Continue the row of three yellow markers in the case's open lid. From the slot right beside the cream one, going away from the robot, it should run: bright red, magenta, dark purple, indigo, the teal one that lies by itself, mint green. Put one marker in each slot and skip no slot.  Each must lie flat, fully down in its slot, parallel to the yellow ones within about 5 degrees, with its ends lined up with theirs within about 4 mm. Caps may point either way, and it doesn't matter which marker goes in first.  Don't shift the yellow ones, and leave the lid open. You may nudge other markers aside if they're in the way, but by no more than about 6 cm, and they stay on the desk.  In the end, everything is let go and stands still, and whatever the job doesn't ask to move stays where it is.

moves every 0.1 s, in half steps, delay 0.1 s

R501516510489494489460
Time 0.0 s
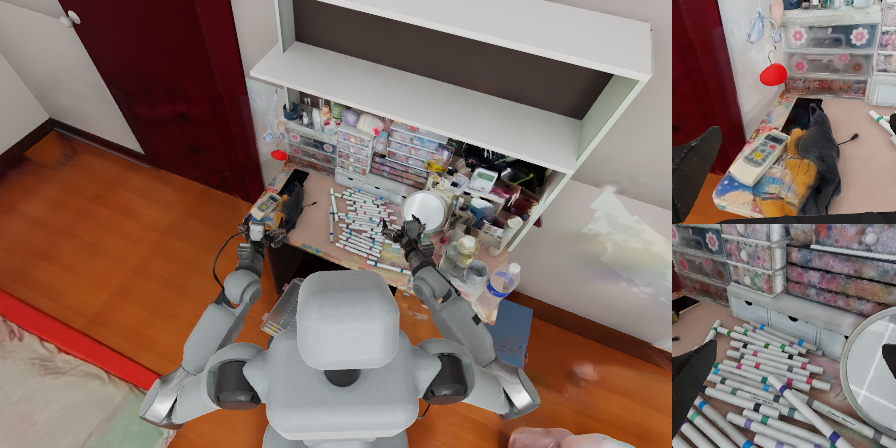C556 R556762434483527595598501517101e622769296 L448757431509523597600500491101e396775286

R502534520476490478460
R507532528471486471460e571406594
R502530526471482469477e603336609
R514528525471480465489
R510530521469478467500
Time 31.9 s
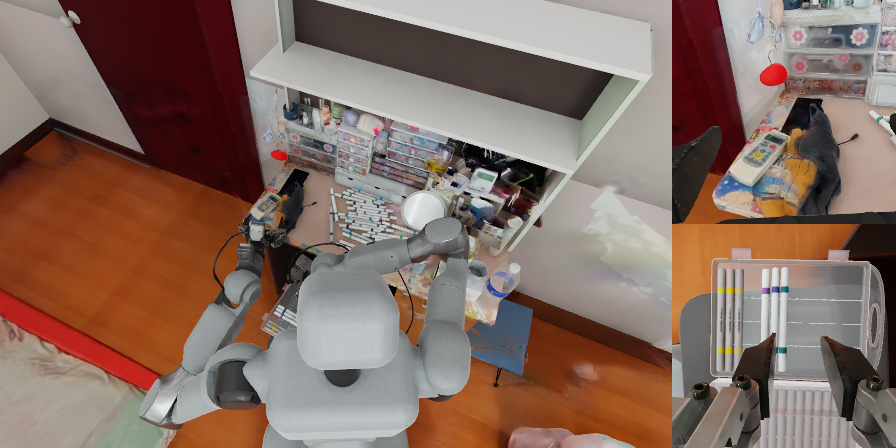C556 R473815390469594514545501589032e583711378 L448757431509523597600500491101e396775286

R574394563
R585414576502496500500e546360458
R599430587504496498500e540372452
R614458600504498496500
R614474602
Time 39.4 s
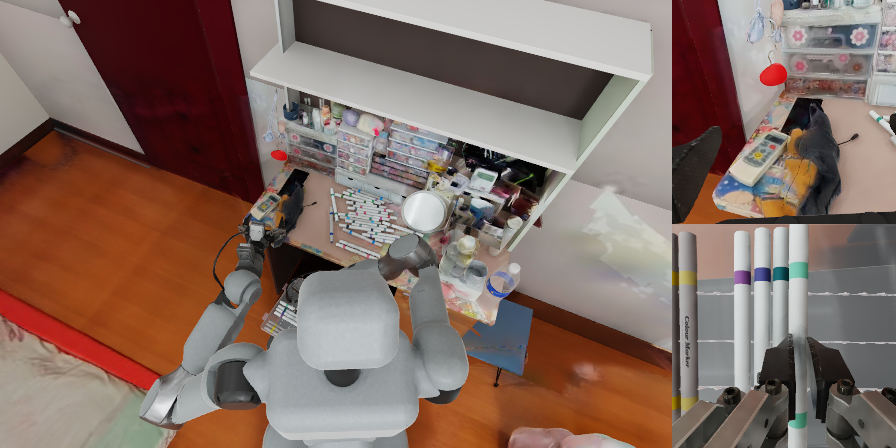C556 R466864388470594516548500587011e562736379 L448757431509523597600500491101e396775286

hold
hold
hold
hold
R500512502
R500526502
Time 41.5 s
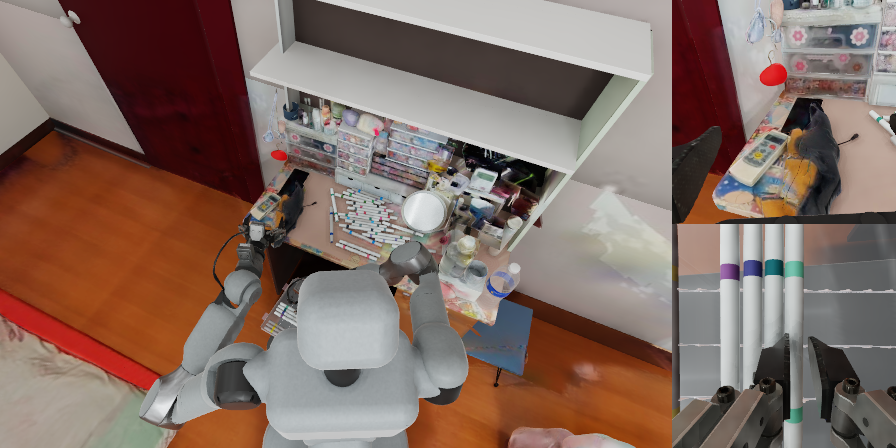C556 R467868389471594517549500587015e565740377 L448757431509523597600500491101e396775286

R498410500500498500517
R498384502500496500517
R501362510500494502513
R507356511500492502500
R512352517500490502500
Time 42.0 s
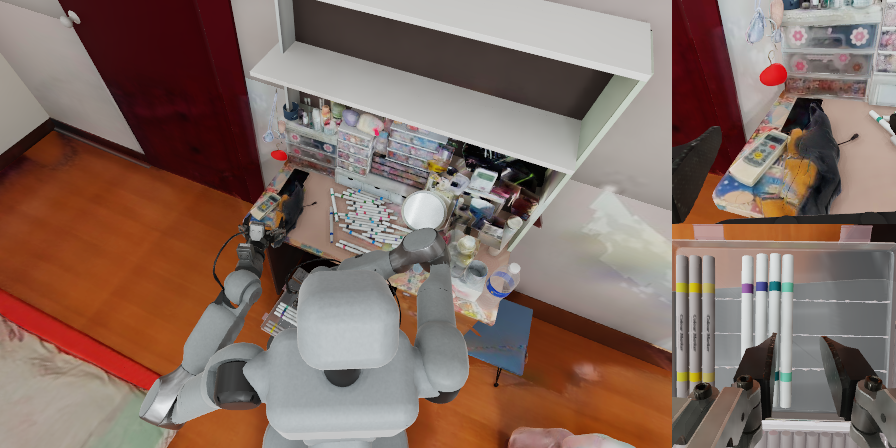C556 R469841391471594515546500589031e572725380 L448757431509523597600500491101e396775286

R512352517502490502500
R521356526502490502500e538380496
R527360532502490502500e535372487
R554378557504490500500
R569396570502490498500
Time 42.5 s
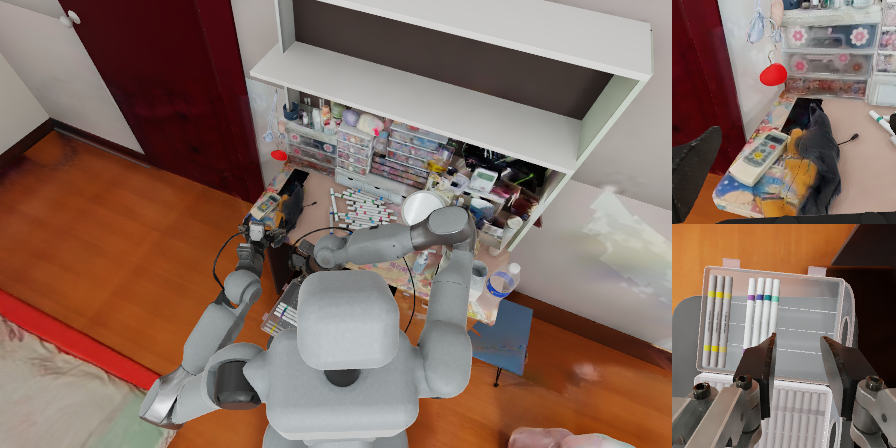C556 R475806398468594512538501593031e583699378 L448757431509523597600500491101e396775286

R589426588502492498500e534388461
R598442605504492498500e537418462
R611470610502494498500
R607484611502494500500
R609496610502494498500
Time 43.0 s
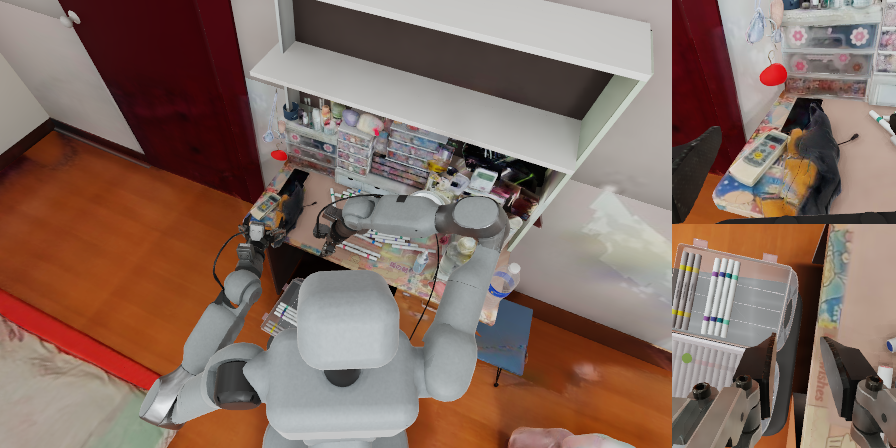C556 R497794420467594509528501596031e591681371 L448757431509523597600500491101e396775286

R609500610502494498500e493480495
R607498611502494500500e486488501
R615500612502494498500
R611500612502496498500
R609506610502496498500
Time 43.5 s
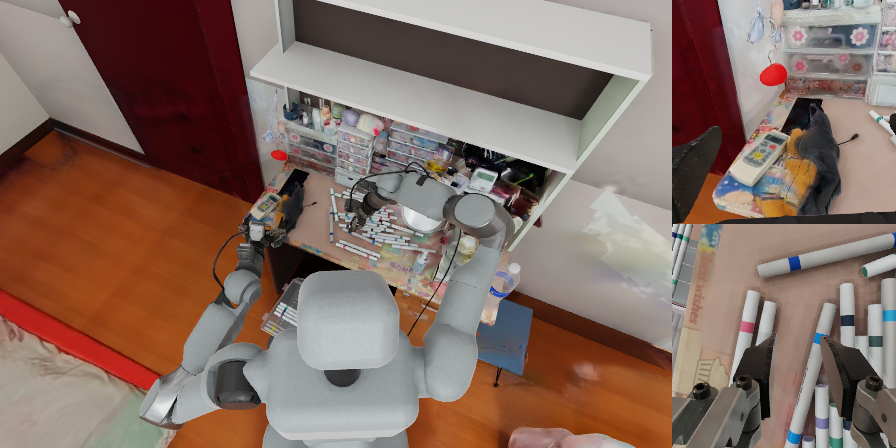C556 R523793445466594506520501598031e590683372 L448757431509523597600500491101e396775286

R600508603502496498500
R595510596
R576522577502500498500
R562532562502498498500
R537538535
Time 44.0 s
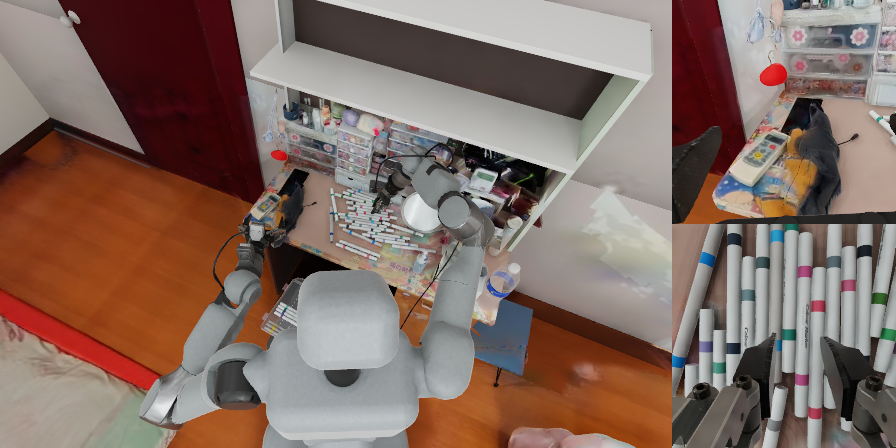C556 R542797465466594505516501599031e584695377 L448757431509523597600500491101e396775286

R522538520
R507522505e500526502
R502510500e504514500
R494500501
hold
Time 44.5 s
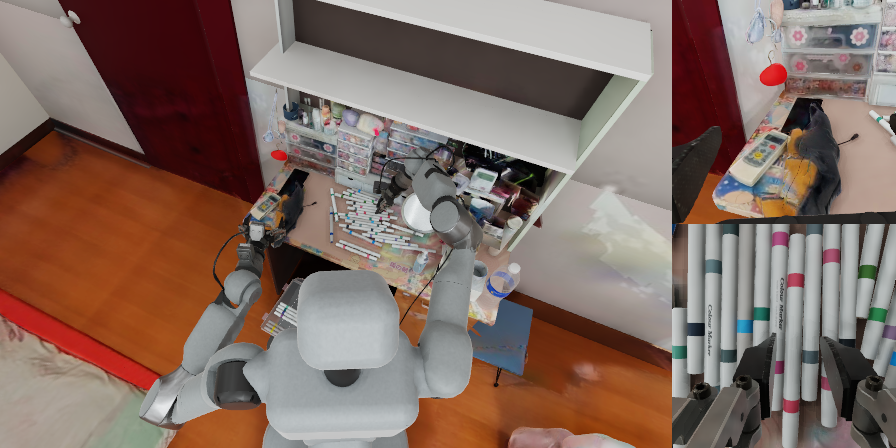C556 R545801468467594506516500599031e582702379 L448757431509523597600500491101e396775286

hold
hold
hold
R500508496500502500478
R502514496500504500478
R499518494500504502484
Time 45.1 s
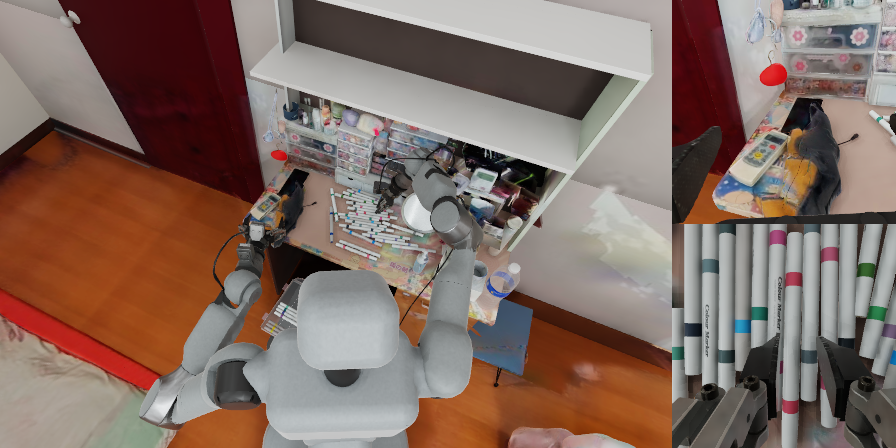C556 R545803467467594506517500598014e582703379 L448757431509523597600500491101e396775286

R500518496
R499514494
R500512498
R500512500
R500514500
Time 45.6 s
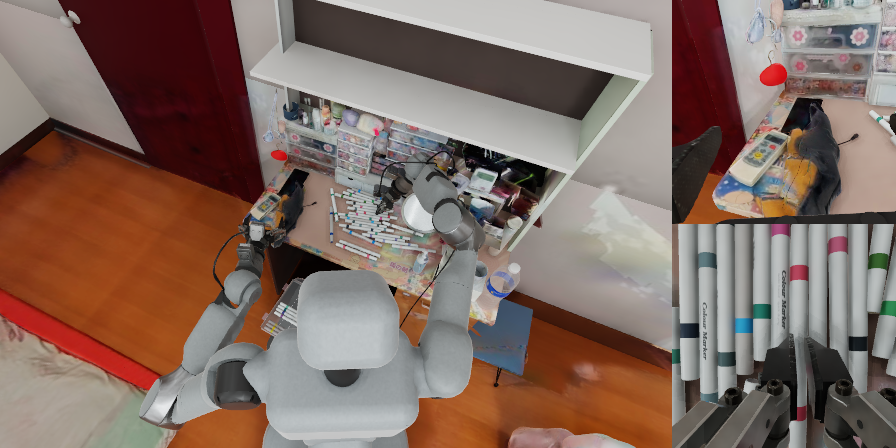C556 R545806466466594506519500598010e584704379 L448757431509523597600500491101e396775286

R498510500
R498506502
R498506500500500500507
R498506500500500500507
R498508498500500500505
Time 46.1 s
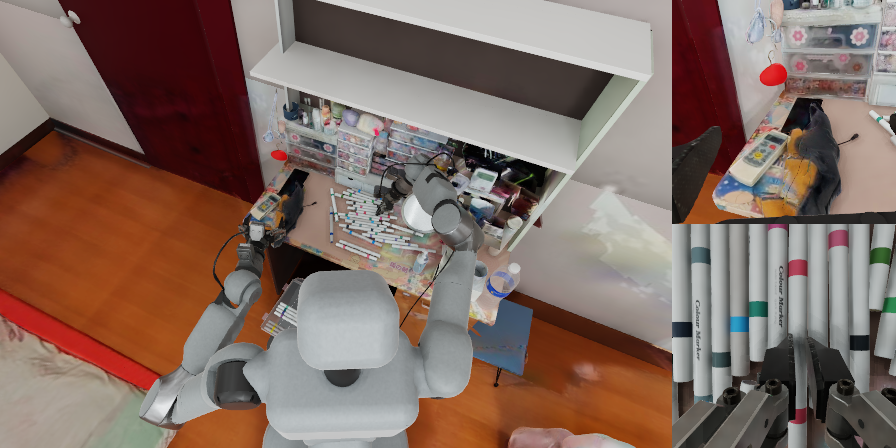C556 R545808467466594507519500598015e583705379 L448757431509523597600500491101e396775286

R498506500
R498502500500500500484
R498500500500500500484
R496498500500500500489
R496498500500500500489
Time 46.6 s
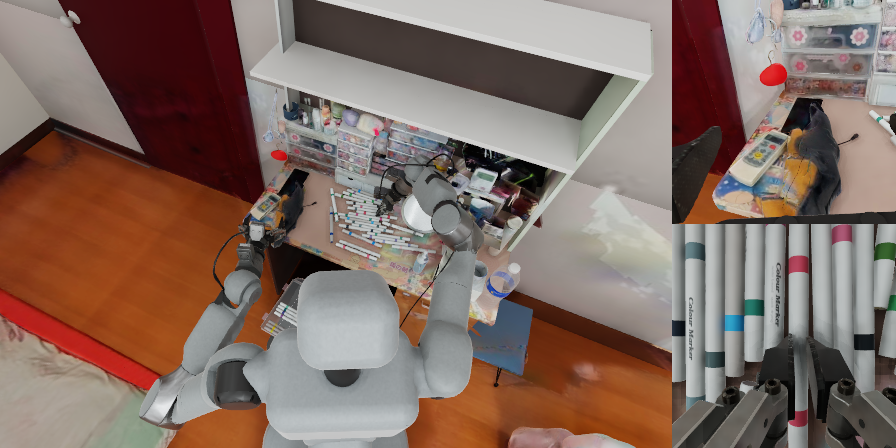C556 R545808467466594507519500598012e583705379 L448757431509523597600500491101e396775286

R498500500500500500489
hold
hold
R500480500
R500460500
R487430485
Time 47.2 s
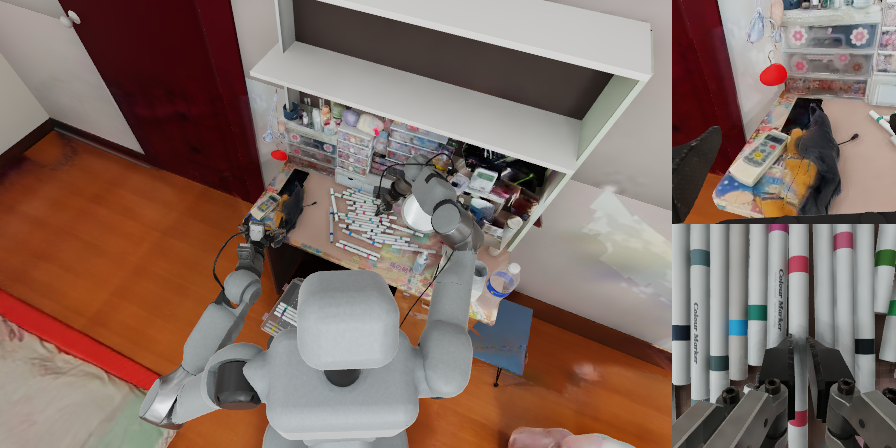C556 R544803466466594507519500598012e586700377 L448757431509523597600500491101e396775286

R473416466500502498490
R439438431500502500490
R413470404500504500490
R400498379496502500490
R392500378496500502490e536470473
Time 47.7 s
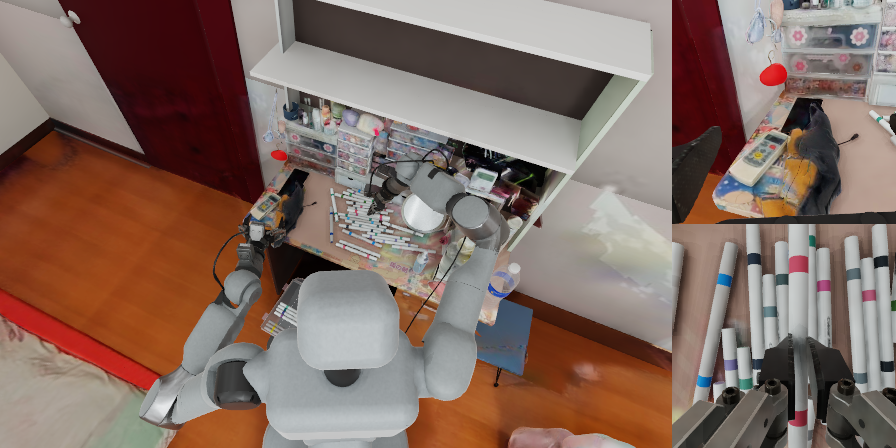C556 R527793449468594509525499597012e593686371 L448757431509523597600500491101e396775286

R396500381498502502490e526480479
R399500383498504502490
R398500381498504500490
R401502385498504500490
R401506385498504500490e472480507
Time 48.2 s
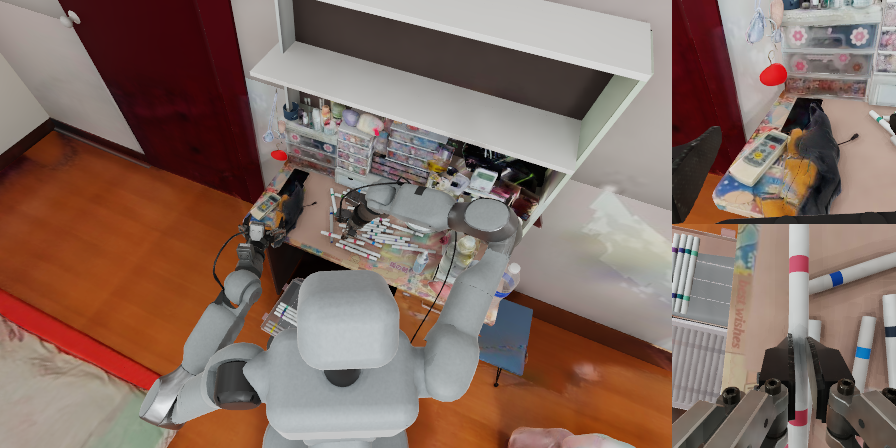C556 R506793425468594511531499595012e595682369 L448757431509523597600500491101e396775286

R401512385498504500490e455478512
R407528388500504498490
R410538392500506500490
R412560392498504500490
R416574397498504500490e409522535
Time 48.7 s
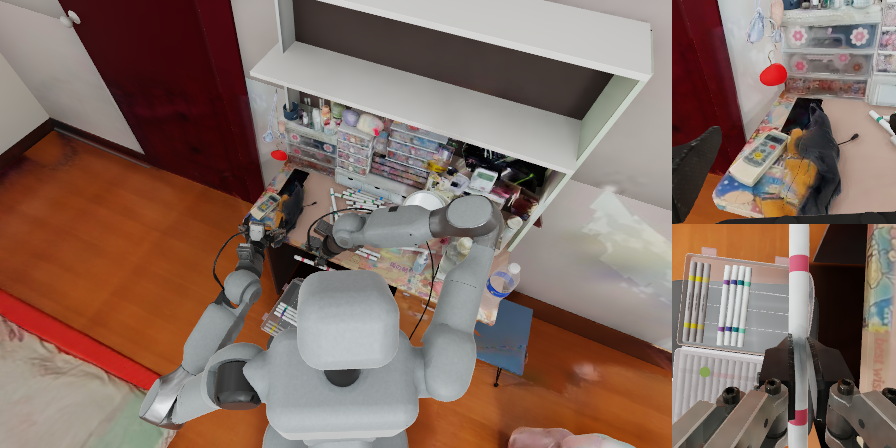C556 R482801400469594514538499592012e583684374 L448757431509523597600500491101e396775286

R427592410498506500490e407542535
R443606423498506498490
R453622432496506498490
R454626440498506500490
R459630448498508500490e465658513
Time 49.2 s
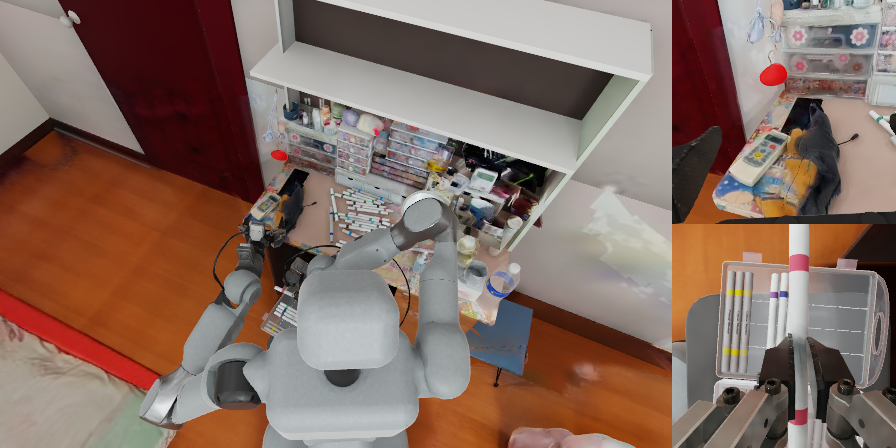C556 R466826382469594515544500590012e564701381 L448757431509523597600500491101e396775286

R461630447498508498490e480676500
R466624455496508500490
R471614467498506502490
R489600487e499614472
R499588492e515610468
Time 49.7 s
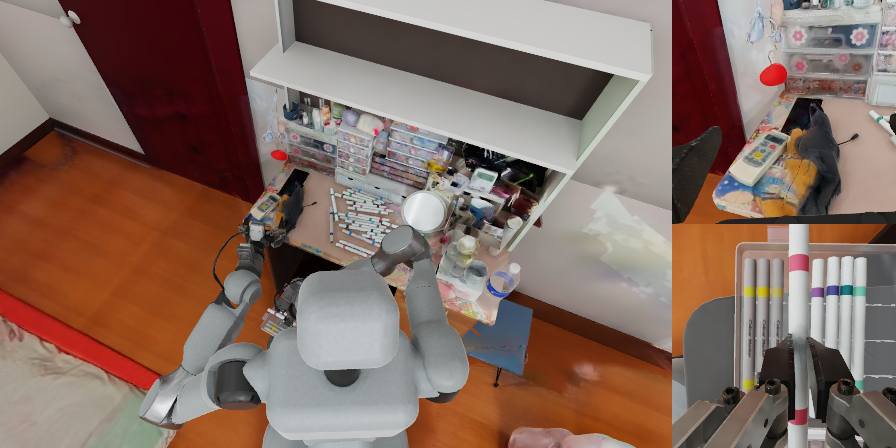C556 R458857373470594517547499588012e557733379 L448757431509523597600500491101e396775286

R502564498
R500544500
R500522504e507530487
R502510500e509522491
hold
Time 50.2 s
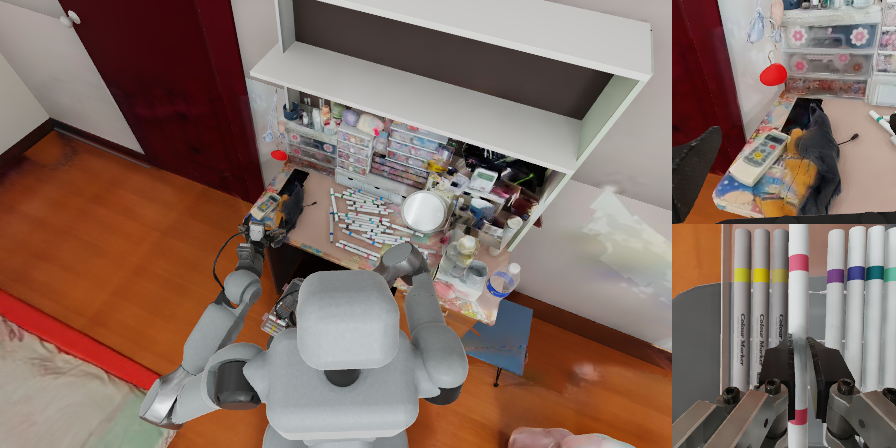C556 R458864372470594516548500588012e558744376 L448757431509523597600500491101e396775286

R503502506
R503502506
R502502504
hold
hold
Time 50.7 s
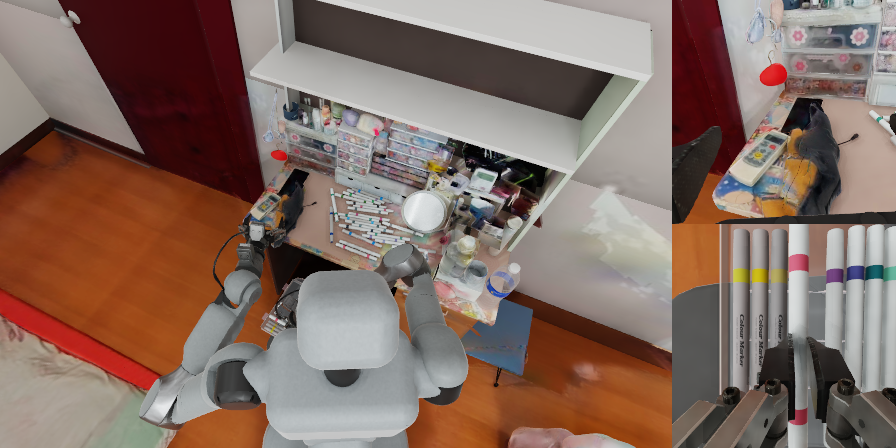C556 R458864373470594516548500588012e559745375 L448757431509523597600500491101e396775286

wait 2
R502510500
R504522502
R504526500
R504524498e509532485
R500512496e511532485
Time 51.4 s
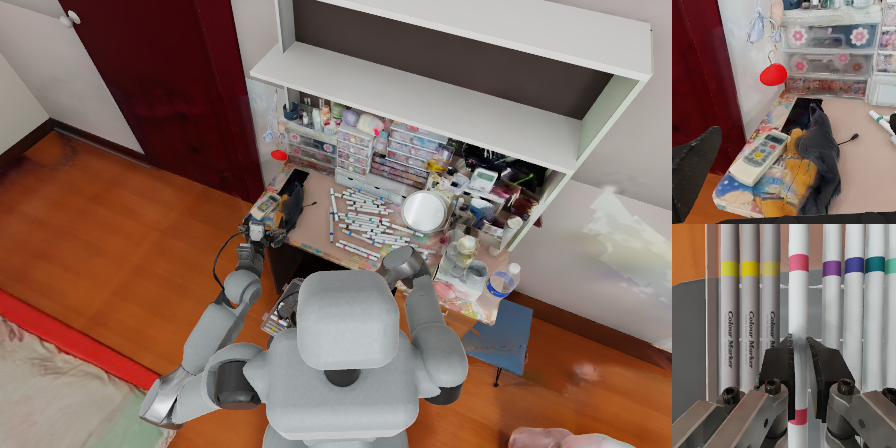C556 R459868374470594517548499588012e559748374 L448757431509523597600500491101e396775286

R500506496
R498500500500502500514
hold
hold
R498500498500500500494
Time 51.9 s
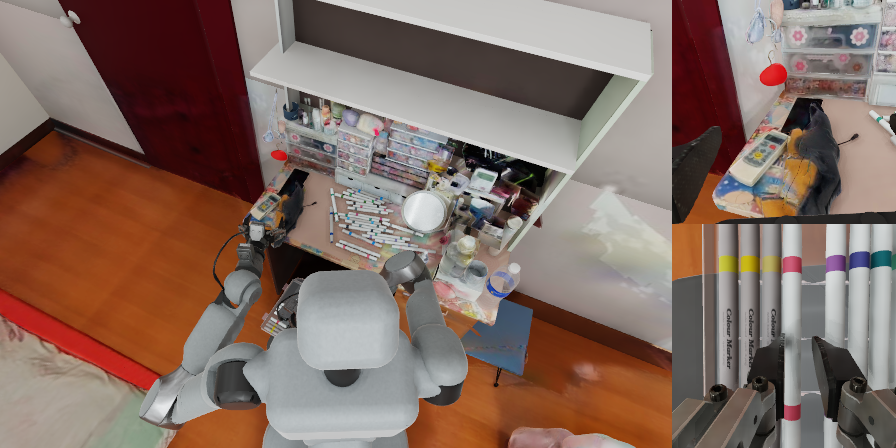C556 R459869373470594517549500587023e560751373 L448757431509523597600500491101e396775286

R498500498500500500491
R498500498500500500493
hold
hold
hold
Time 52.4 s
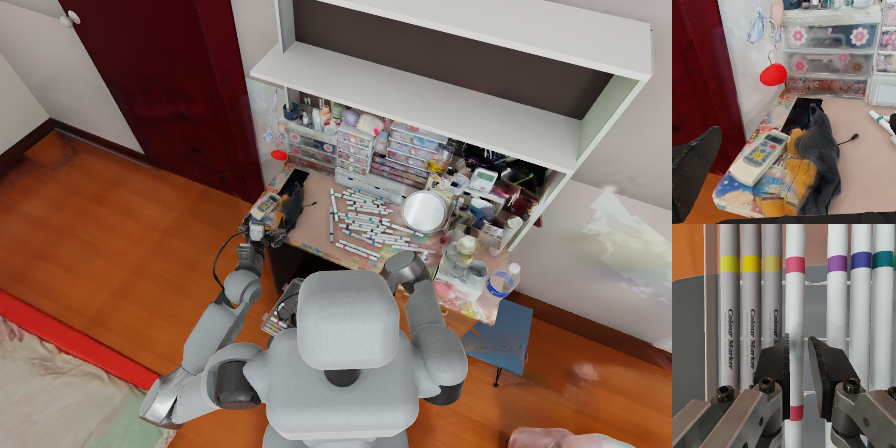C556 R459869373470594517549500587016e561749373 L448757431509523597600500491101e396775286

R500476500
R500452500
R501410506500498500517
R507386511500496500517
R515366529500494502513e553424525
R528364538500494502500e559406525
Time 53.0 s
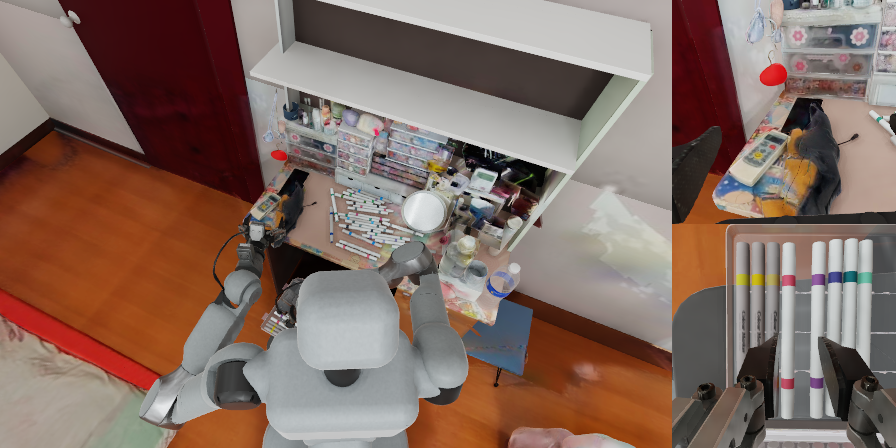C556 R461848375471595515547500588031e567739377 L448757431509523597600500491101e396775286

R535364549502494502500
R537364551502490502500
R541368556502490502500
R546370562502492502500e554368497
R555382569502492502500e541340488
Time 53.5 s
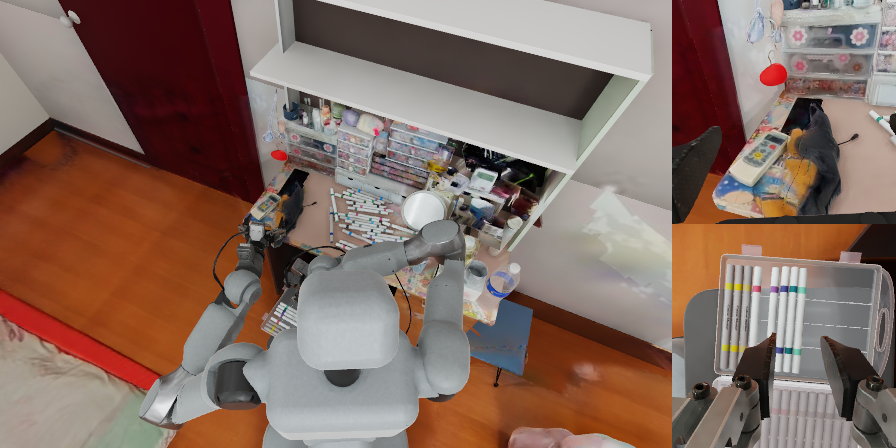C556 R471816386469594512541502591032e581713378 L448757431509523597600500491101e396775286

R568394584504492500500
R584416599506492497500
R588430606504494498500e530388461
R597452615504494498500e527418465
R602466623504494498500
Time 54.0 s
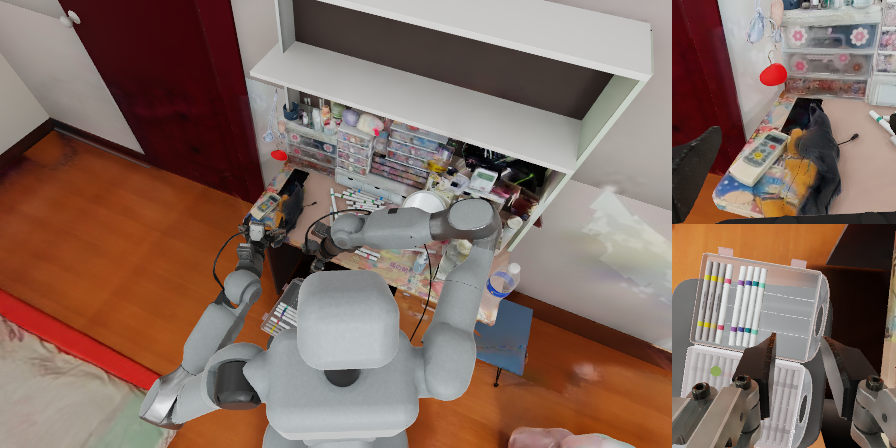C556 R488796408467594510531501595032e590686373 L448757431509523597600500491101e396775286

R604484621502496498500
R600492621502496498500
R602498619502496498500e490484499
R604500621502496500500e480490504
R606500623502496498500
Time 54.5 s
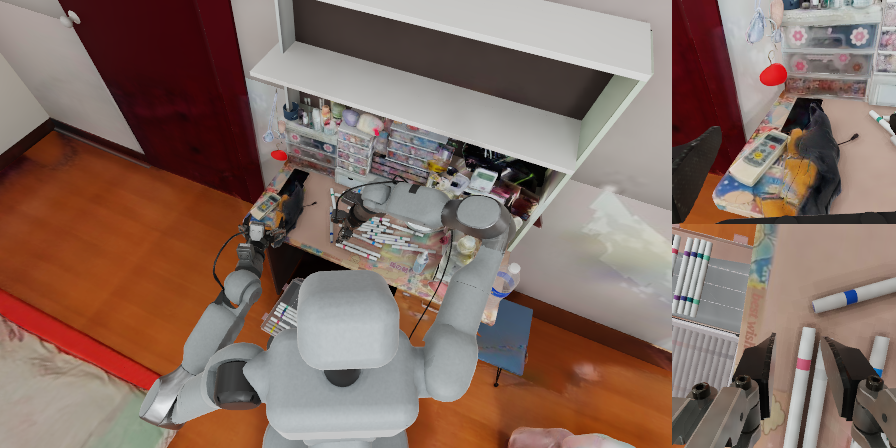C556 R511794434466594507524501597032e591682371 L448757431509523597600500491101e396775286

R606500623502498498500
R597506611502498498500
R590510604502498498500
R572520584
R561530569502500498500
